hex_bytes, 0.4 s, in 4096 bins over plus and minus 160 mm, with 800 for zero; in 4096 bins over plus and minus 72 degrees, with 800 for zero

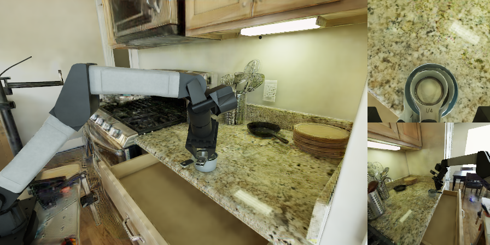R 51 291 499, 14 81 57, 97 1 -25, 38. Camera 361, -1 33 94, 100 3 0

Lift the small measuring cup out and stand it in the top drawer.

7FC8078028008008007BB
